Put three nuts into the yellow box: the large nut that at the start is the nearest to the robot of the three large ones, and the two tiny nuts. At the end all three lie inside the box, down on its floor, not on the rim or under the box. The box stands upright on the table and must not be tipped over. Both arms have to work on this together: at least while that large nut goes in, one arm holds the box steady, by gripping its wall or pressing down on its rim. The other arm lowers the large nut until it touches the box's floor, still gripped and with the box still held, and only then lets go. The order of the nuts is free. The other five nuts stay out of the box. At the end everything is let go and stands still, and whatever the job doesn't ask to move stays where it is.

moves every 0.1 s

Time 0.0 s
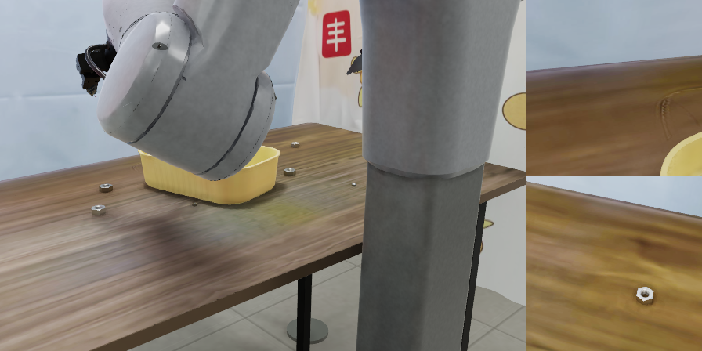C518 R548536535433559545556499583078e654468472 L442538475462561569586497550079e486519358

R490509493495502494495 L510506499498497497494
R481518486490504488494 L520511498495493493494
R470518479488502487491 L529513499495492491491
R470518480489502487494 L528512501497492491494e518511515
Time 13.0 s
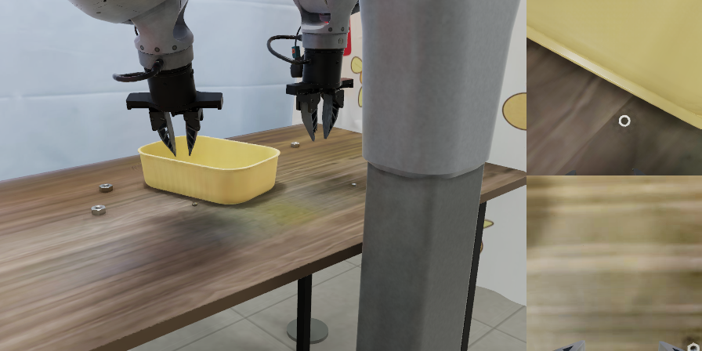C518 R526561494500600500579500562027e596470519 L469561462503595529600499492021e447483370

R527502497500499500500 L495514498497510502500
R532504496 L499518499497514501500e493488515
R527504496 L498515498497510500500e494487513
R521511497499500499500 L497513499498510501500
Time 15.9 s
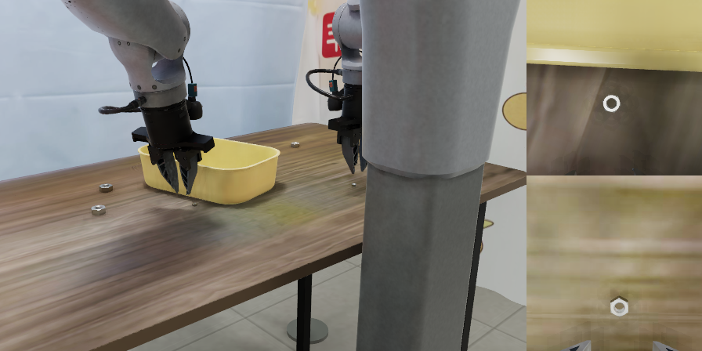C518 R544576491500600500576500565023e608473516 L468577461510598518587501451022e442471387

R499502501 L502502503
R499503501500499500500 L504502504500499499500
R499502501 L505502504
R500502500 L504502504e500496509
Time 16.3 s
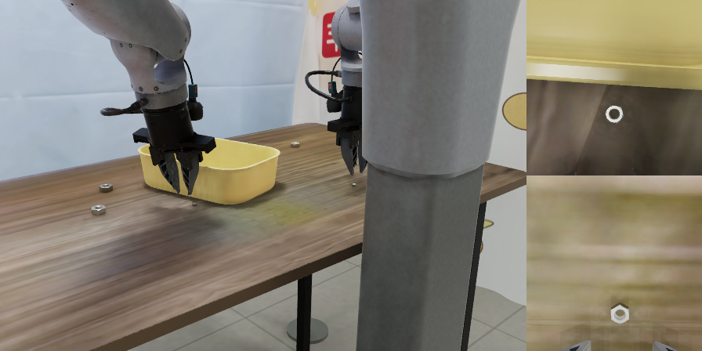C518 R544577492500600500576500565023e608473516 L469578462510598519588500452022e442472389

R499503500500499500500 L504502504e500495511
R499504500 L503502504
R500503500 L503502504
R500502501500498499500 L504502503
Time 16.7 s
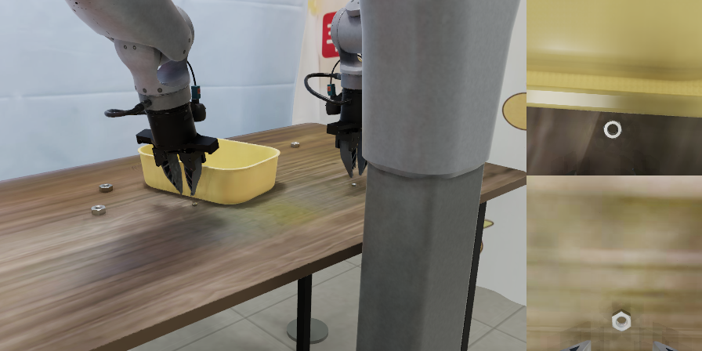C518 R543578492500600500575500566023e607473516 L470578464510598519588500452022e442471391

R500502501 L504502504500499500500
R499503501 L505502505
R499502501 L504502503e500496511
R499502501 L504502503e500494511
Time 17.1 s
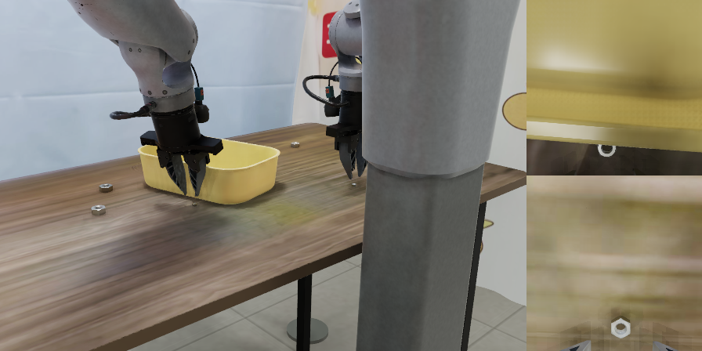C518 R543579492500600500574500567023e606474516 L471579465510598519588500453022e443471394

R499503501500499500500 L502502504
R500503500 L503503505500500500500
R500503500 L504503503
R500503500 L504503503
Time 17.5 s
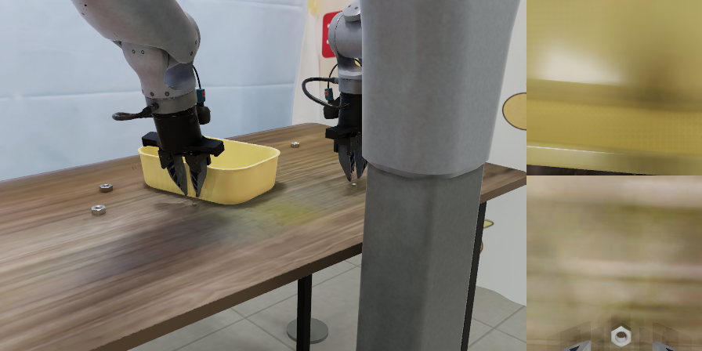C518 R543580493500600500574500567023e606474516 L471580466510598519588500453022e443470396

R500503500 L504503504
R500503500 L504503504e501497511
R500502501 L504503503e501496510
R500502500 L501503501
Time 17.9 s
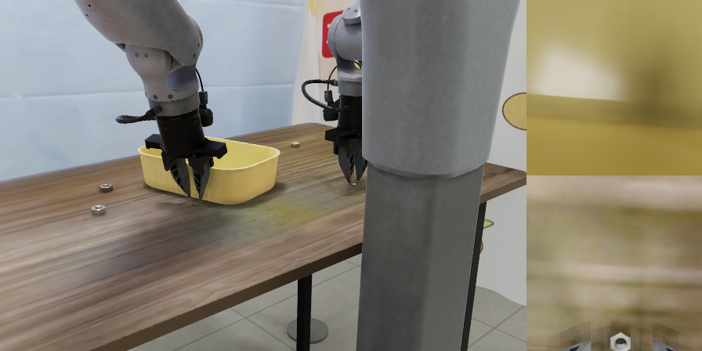C518 R543581493500600500574500567023e605475516 L472581467510598519588500453022e443470398

R500503500 L501503501
R500504500 L502503501
R500504500 L502504500
R500503500 L502504499
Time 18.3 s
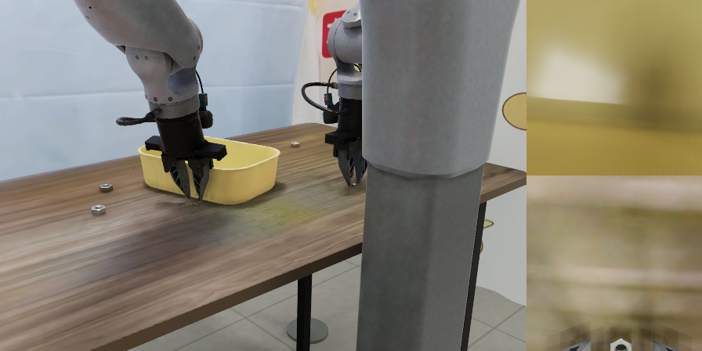C518 R543583493500600500574500567023e605475516 L472582468510598519588500453022e443470399

R500503500 L502504499
R500503500 L502504500e501497507
R500503500 L502504500e501497507
R500500500 L500500500
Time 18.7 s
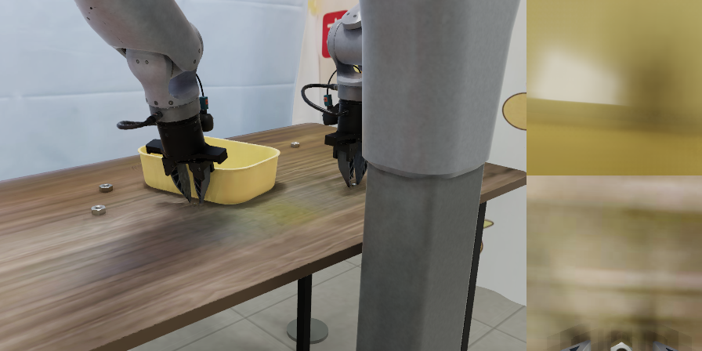C518 R543583493500600500574500568023e604475516 L472583468510598519588500453022e444470401

L500500500
R500499500
R501498500
hold
L502501500
L503502500
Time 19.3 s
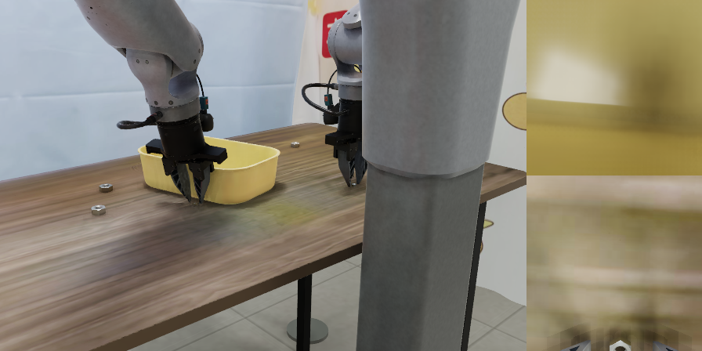C518 R543583493500600500574500567023e605475516 L472583468510598519588500453022e444470401

L503503500
L502504499
L500500500
hold
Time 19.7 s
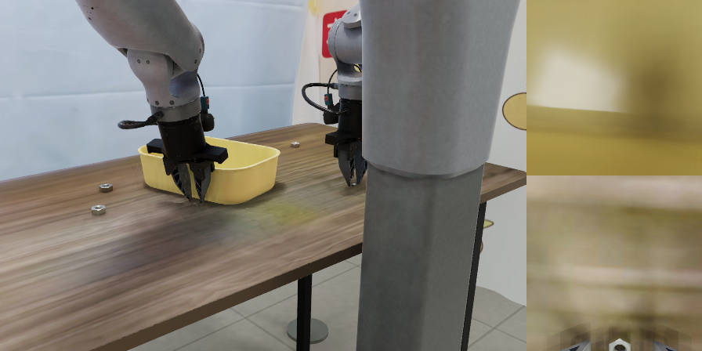C518 R543583493500600500574500567023e605475516 L473583468510598519588500453022e444470401

L500499500
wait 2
R499501500 L501500498
R499501499 L501500497
R499501499500499500477 L501500497500500500478
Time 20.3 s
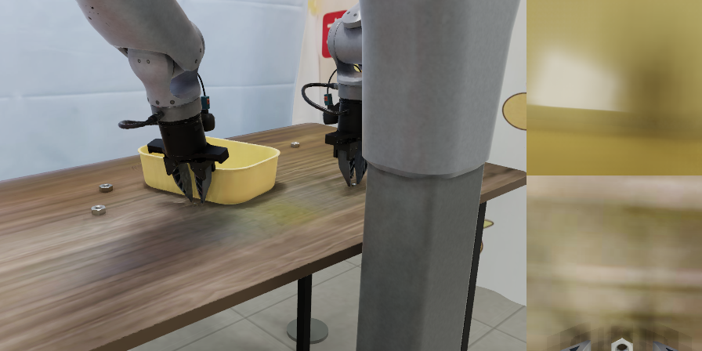C518 R543583493500600500574500568016e604475516 L473583468510598519588500453016e444470401

R500501500500499500477 L499500498500499501478
R500501500500500500491 L499500499500500501490
R500501500500500501495 L500500500500500500493
R500501500500500501495 L501500500500500499493
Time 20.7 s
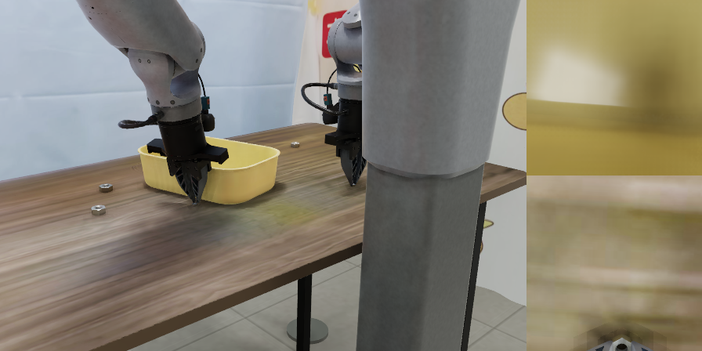C518 R542583493500600500573500568006e604475516 L473583468509598519588500453007e444470401

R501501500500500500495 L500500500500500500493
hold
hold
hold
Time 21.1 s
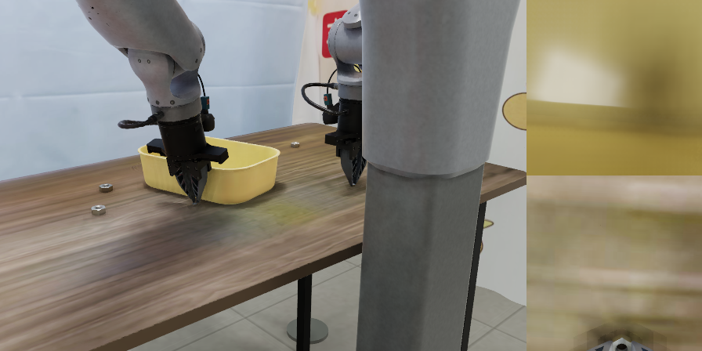C518 R542583493500600500573500568006e605475516 L473583468509598519588501453007e443469400

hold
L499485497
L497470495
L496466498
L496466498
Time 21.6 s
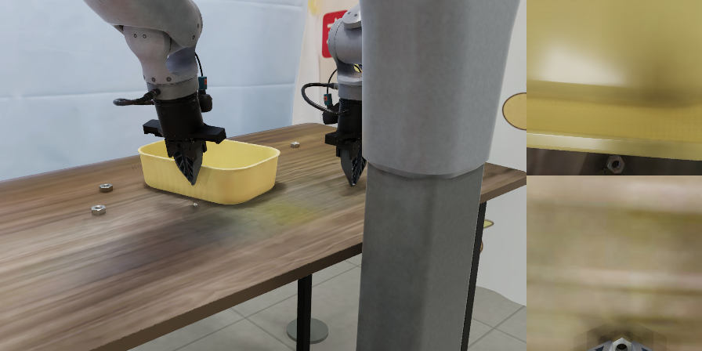C518 R542583493500600500573500568006e605475516 L472573466509598518588500453000e442464396

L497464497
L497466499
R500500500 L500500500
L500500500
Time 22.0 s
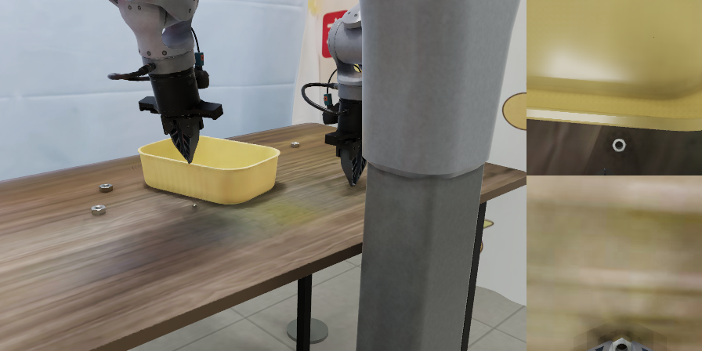C518 R542583493500600500573500568006e605475516 L471566465509598519588501453000e441460392

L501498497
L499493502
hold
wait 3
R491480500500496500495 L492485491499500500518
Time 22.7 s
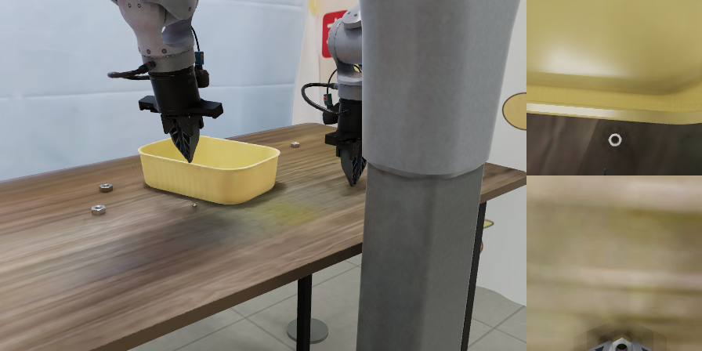C518 R543582492501600499573500569006e604475516 L471564464510598518588500453002e441459390

R482460500500492500495 L483470482499500500518
R466461503501491503495 L478472484502496501514
R462474504501492503495 L480482487503493500500
R462480502501493501495 L483487485502492500500e503489474
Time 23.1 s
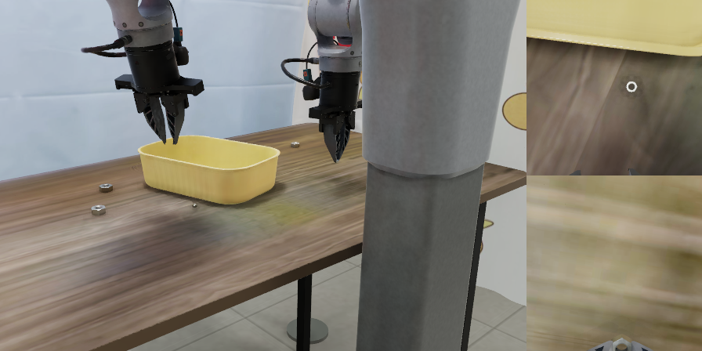C518 R533570492501600499565500576006e599471518 L464555457509598520591501458018e442454379

R474487502501496501495 L489492491501495500500e502488487
R473489501501495502495 L488493493502495500500
R468488501500494501495 L485493489503492500500
R460484502501494501495 L482493486504490500500
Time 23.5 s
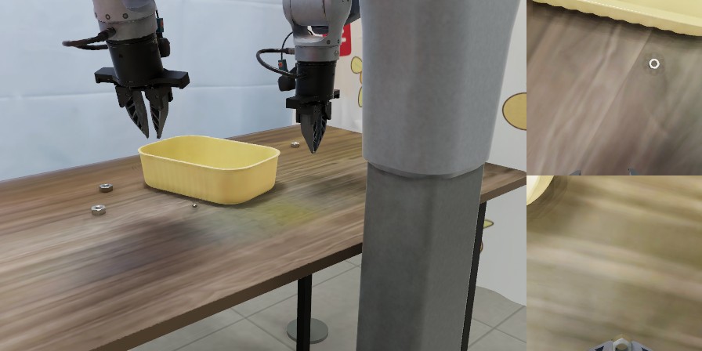C518 R524567492501600499560500580006e591470519 L459552454507597523594501465018e443452372

R473489502501496501495 L489496491502493500500
R473490501501496502495 L488496491502493500500
R468488501500495501495 L485494489503492500500e507498479
R461484501501494501495 L480493486503490500500e509500474
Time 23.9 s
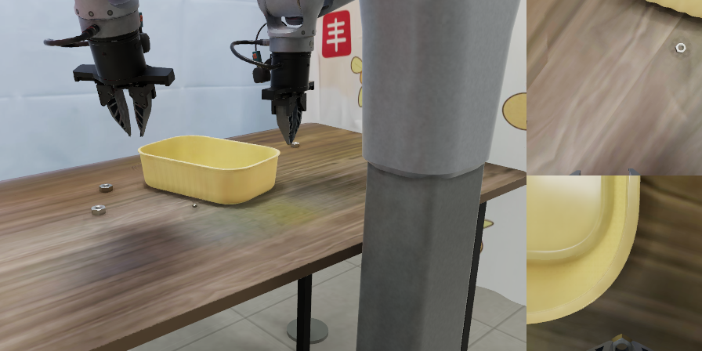C518 R511562493501600499555500584006e580469519 L453550449504596528597502478018e446453362

R473489501501496501495 L488495492502494500500
R474489500501496502495 L488495492502493500506
R468488500500495501495 L485494488503491500506
R461484500500493501495 L481493486503489500500
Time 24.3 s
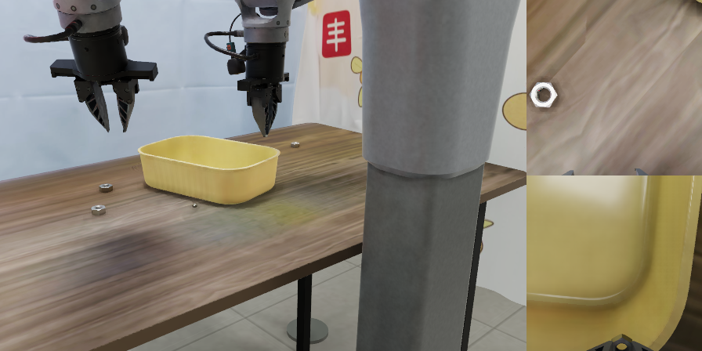C518 R500558493501600499549500587006e570468518 L447547445501595531599502489023e449455354

R474489501501496501495 L489496491502493500500
R474498501501495501495 L488495491503493500500
R468506500500492501495 L483493487503491500500
R465507498500491501495 L481493486503490499500
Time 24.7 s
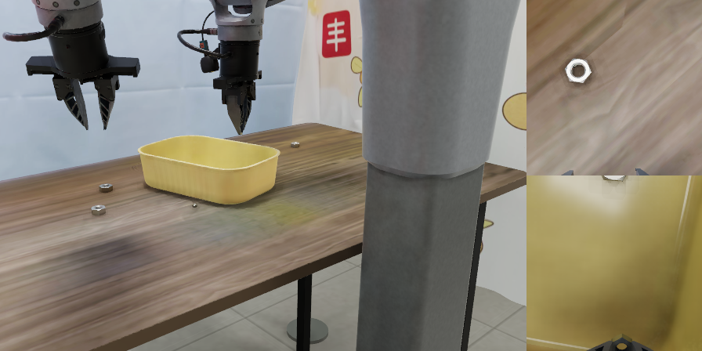C518 R489559493501600500541500591006e561469515 L442545440498594534600502501024e454459346

R478519497500493501495 L482492488504490499500
R489530498500494501495e485510491 L480492487504489500500
R498534497499494499495e488510492 L481493487503490500500
R499521500500495499495 L487495492502493500500
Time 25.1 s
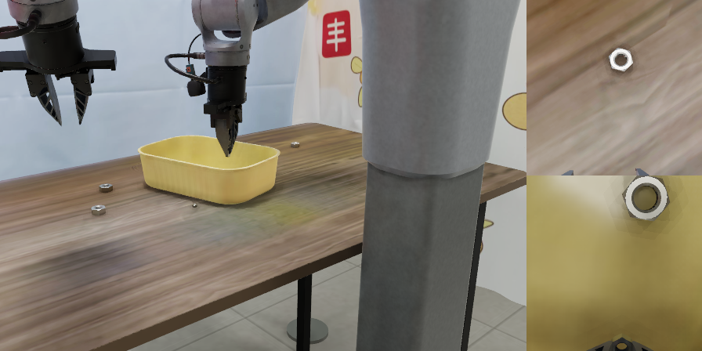C518 R485569493500600500532500595006e555473511 L435542435494592538599501514024e459463339

R498517499500497500495 L490496493502495500506
R499518499500497501495 L489496493502495501506
R501518498e493501496 L490497493501495500500
R500514498499498499495e491496496 L491497495501495500500
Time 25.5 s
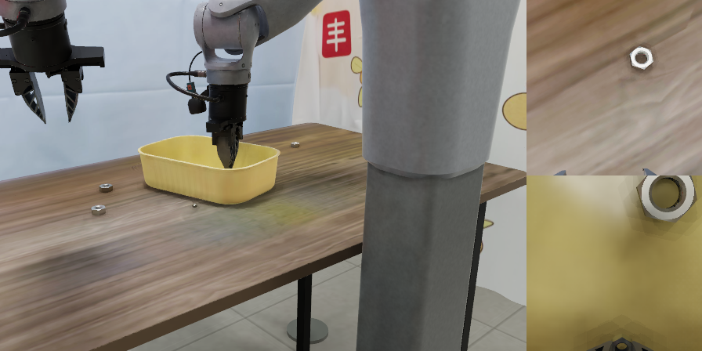C518 R485577492500600499529501596006e553475510 L432541433492592539598500520029e462465336

R498508502 L492497496501496500500
R497506502501498501495 L493498496
R499506500 L495498497501498500500
R499506499e493495497 L496499497
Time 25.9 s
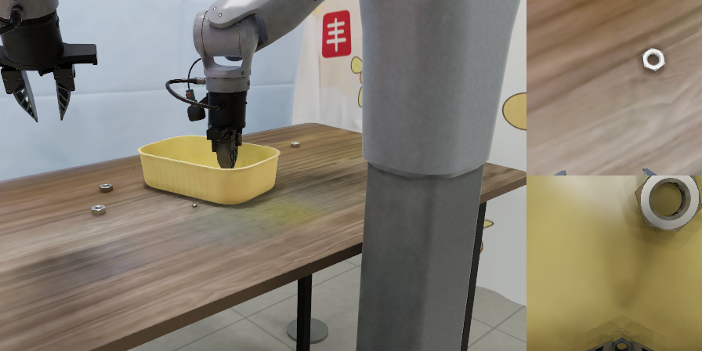C518 R485580492500600500527500596006e552476509 L430540431491591540597500523029e463466335

R499505500500499500495e492492497 L496499498501498501500e501495499
R498503502 L496499498e500493499
R497503502 L498501497499499500500
R498503500500499501495 L499500498
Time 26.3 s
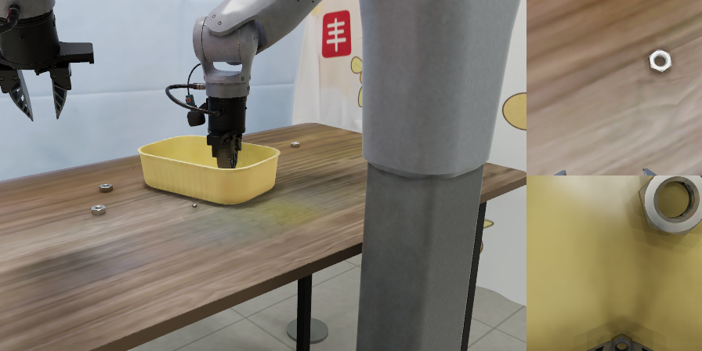C518 R485582493500600500526500597006e550474508 L429540431490591540597500525029e463464334

L497500499
Re496494499 L498500499
Re496494499
hold
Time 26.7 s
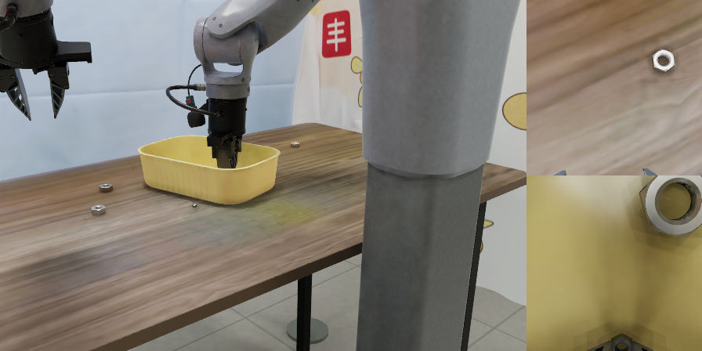C518 R485582493500600500526500597006e549473507 L428540430489591540597500526029e463464334

hold
hold
hold
R499499500500500500514
R500498500500500500513
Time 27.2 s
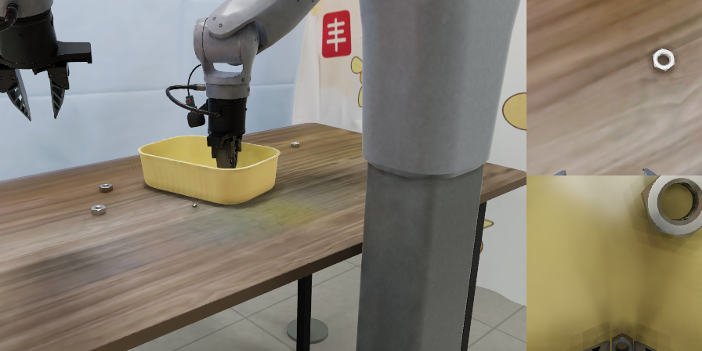C518 R485582493500600500526500597013e548472507 L428540430489591540597500526029e463464334

R497481494500492498509
R494464488501485497500
R486461481501482497500e479464490
R484466475501481497500e473465483
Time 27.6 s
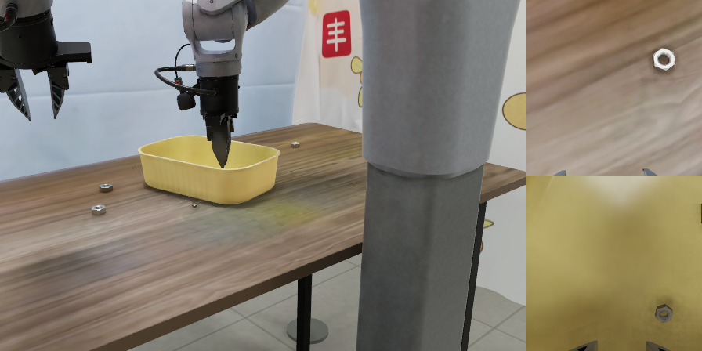C518 R483571486505600500506500600018e544464505 L428540430489591540597500526029e463464334

R483469472503481497500
R482470468502481497500
R482472464501481497500
R481472466502481497500e465455451
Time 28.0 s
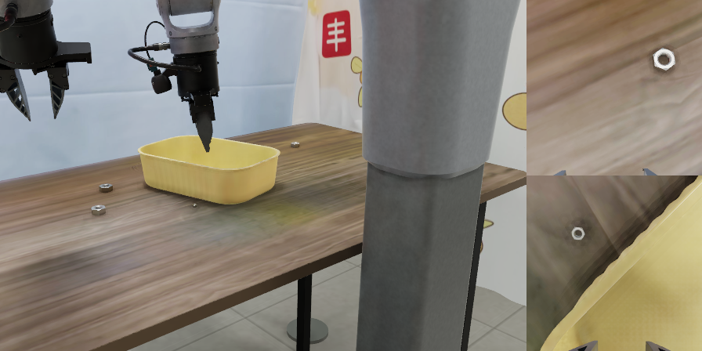C518 R477560472510599501480501598018e533454495 L428540430489591540597500526029e463464334

R484483476504481497500e469464449
R484493482504481498500
R490511487503481497500
R494521490502483497500e485516475
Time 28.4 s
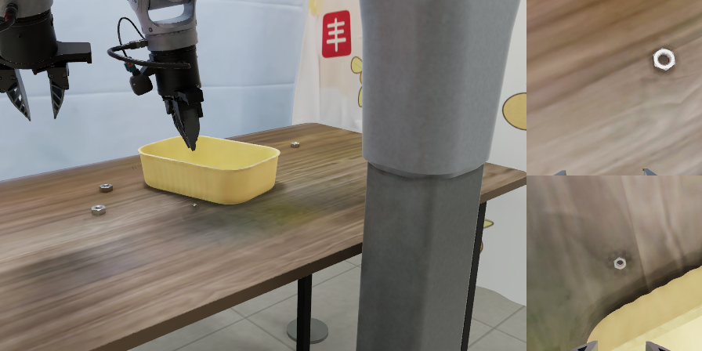C518 R472559465513599508454499589018e524448480 L428540430489591540597500526029e463464334

R498519493501490497500
R498515497501493498500
R498515500500494499500
R500516499500495499500
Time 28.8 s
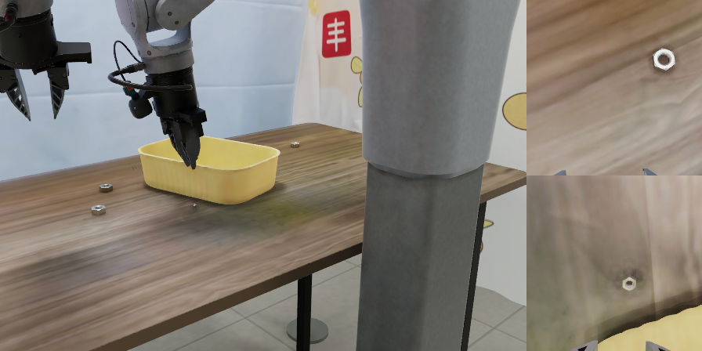C518 R472566464514598510445499583018e521453475 L428540430489591540597500526029e463464334

R500513499500496499500
R499510499500496500500
R499507500
R500506500500498499500
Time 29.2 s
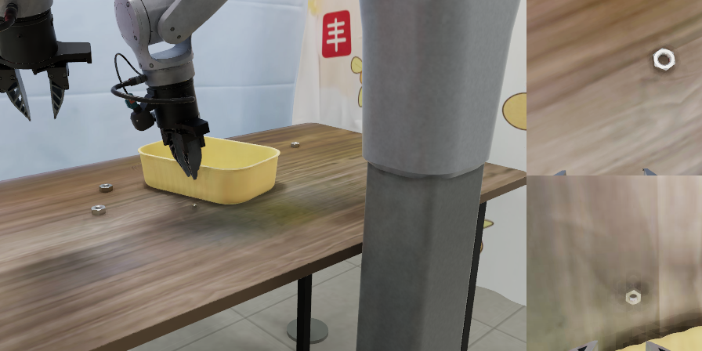C518 R472570464515598511441500581018e520456474 L428540430489591540597500526029e463464334

R499506501
R498506500501498500500
R499505500500497500500
R499504499
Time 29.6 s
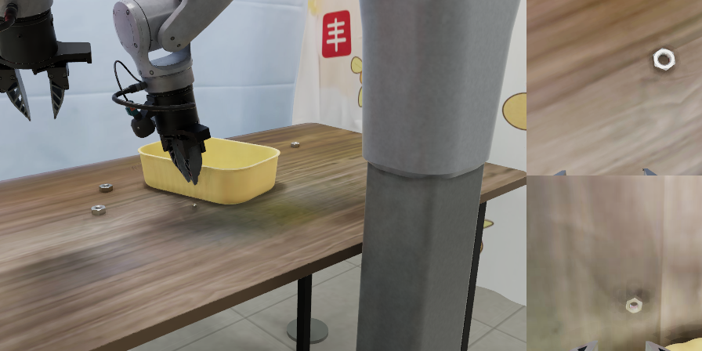C518 R472572464515598511438500579018e520458472 L428540430489591540597500526029e463464334

R499502501
R499501500
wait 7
R500502500
R500504501
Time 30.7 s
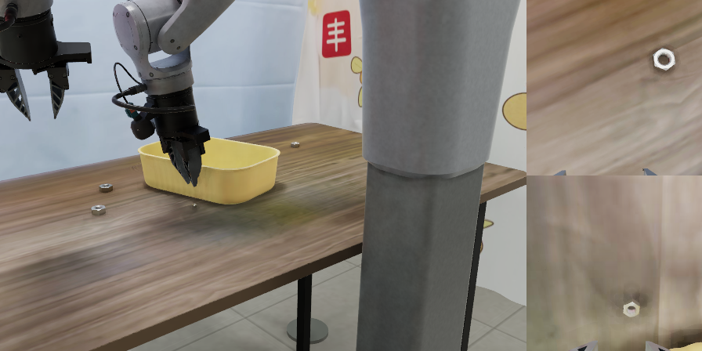C518 R472573464515598511438500578018e520458472 L428540430489591540597500526029e463464334

R500506501
R500504501
R500504500
R500505501
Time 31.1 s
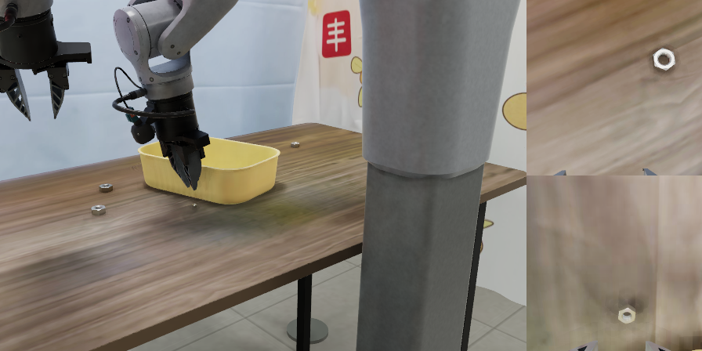C518 R472575465515598512438500578018e520460472 L428540430489591540597500526029e463464334

R501506501
R501504500
R500504500e502507505
R500504501e502508505
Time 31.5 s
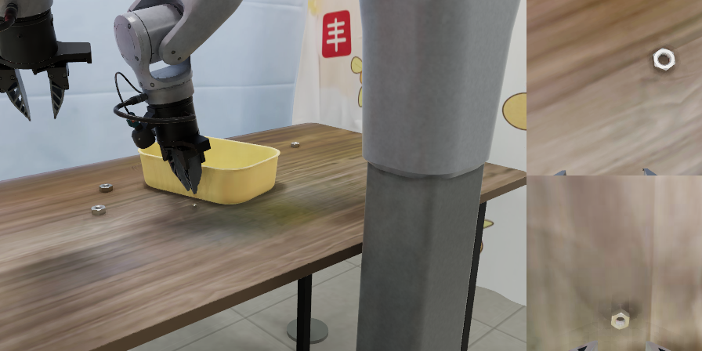C518 R472576466515598512437500578018e520462472 L428540430489591540597500526029e463464334

R501505499
R501504500
R501504501
R501505501
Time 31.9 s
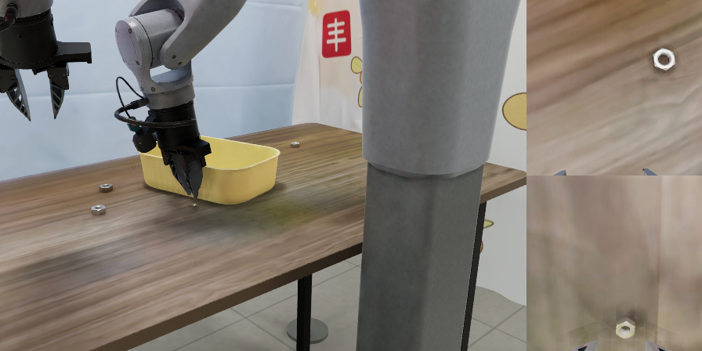C518 R472578465515598511438500578018e520464473 L428540430489591540597500526029e463464334

R500505502
R500504501
R501504501
R501505500
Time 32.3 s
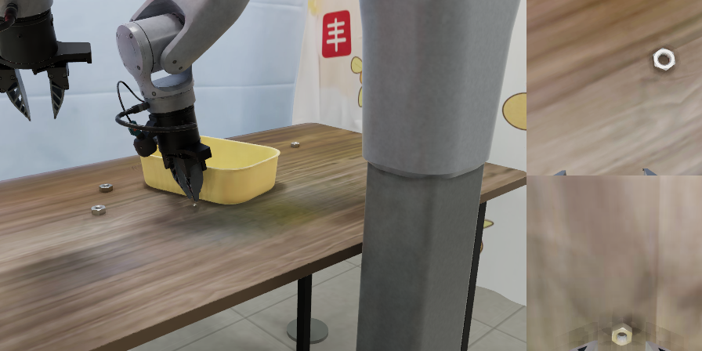C518 R472580466515598511438500578018e520465473 L428540430489591540597500526029e463464334

R501506501
R501504501
R501503500
R500503500
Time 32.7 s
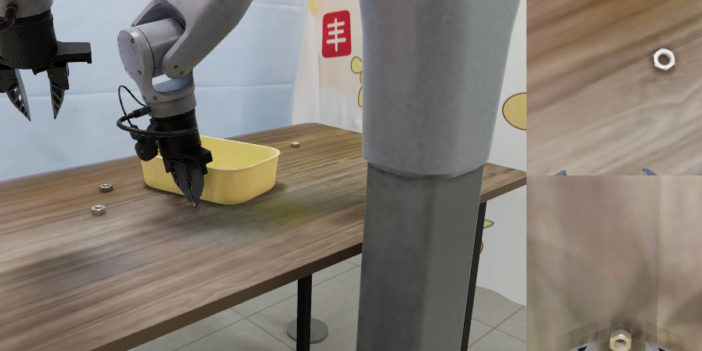C518 R472581466515598512438500578018e520467473 L428540430489591540597500526029e463464334

R500503500
R500503499e502507503
R500503500e502507503
R501504498
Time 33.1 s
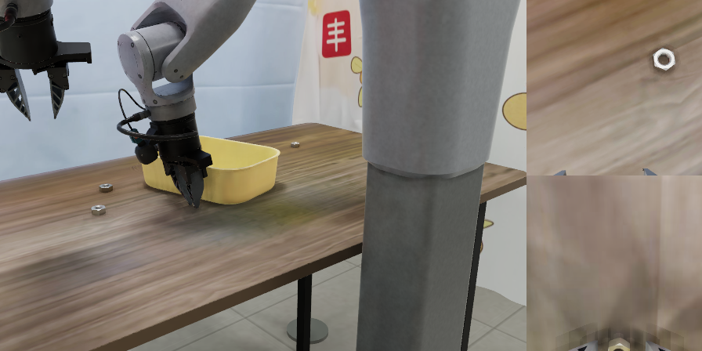C518 R472583466515598512438500578018e521469473 L428540430489591540597500526029e463464334

R501503500
R500500500
hold
R500499500
hold
R502499500
R503499501
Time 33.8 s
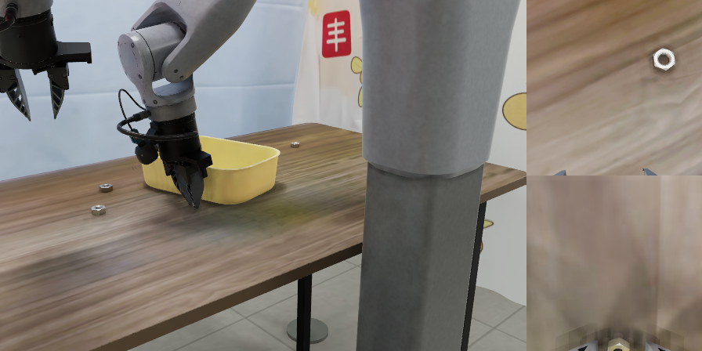C518 R472583466515598512438500578018e521469473 L428540430489591540597500526029e463464334

R502499500
hold
R500500499500500500482
R500500499500500500482
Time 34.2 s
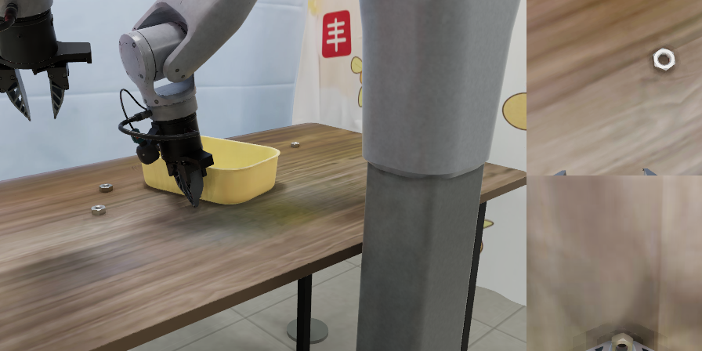C518 R473583467515598512438500578006e521469474 L428540430489591540597500526029e463464334

R500500500500500500494
R501500499500500500495
R501500499500500500495
R501500500
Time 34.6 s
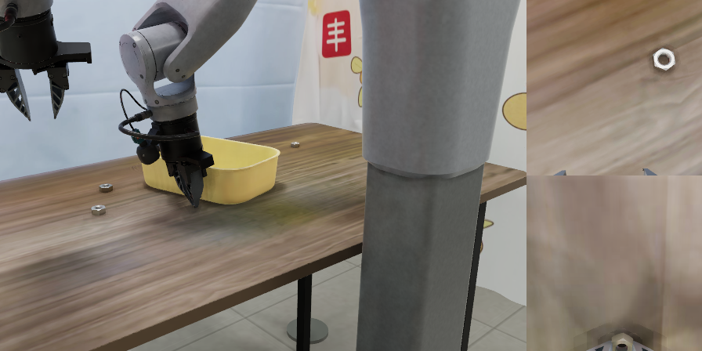C518 R473583466515598512438500578006e521468474 L428540430489591540597500526029e463464334

hold
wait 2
R496478495
R493457490
R492446494
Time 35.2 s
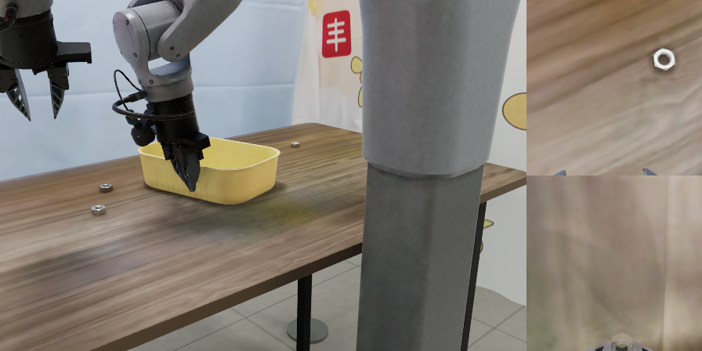C518 R472572464516598511438501578006e521461475 L428540430489591540597500526029e463464334

R498446500
R508463514
R516480525
R521490529
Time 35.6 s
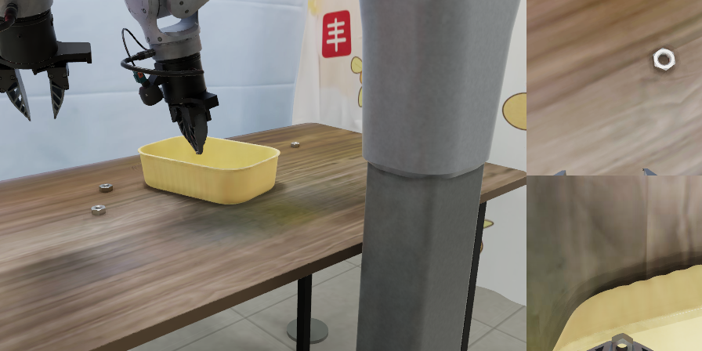C518 R476560469515598512437500578006e524448481 L428540430489591540597500526029e463464334

R521497528e511480512
R521503529e509483509
R522505532
R517516524
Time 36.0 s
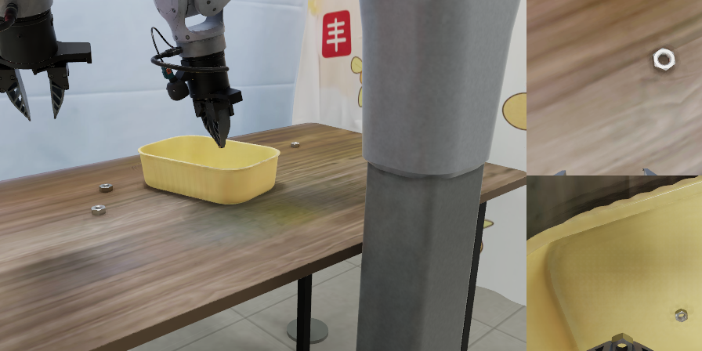C518 R484561480515598512438500578006e528443486 L428540430489591540597500526029e463464334

R512528517
R511531511
R506520506
R502517503
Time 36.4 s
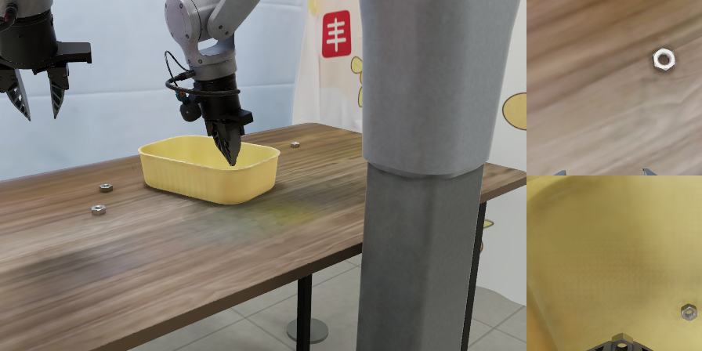C518 R488571484515598512438500578006e528449488 L428540430489591540597500526029e463464334

R499518501e495512495
R501518500e495513495
R500514500
R499512500
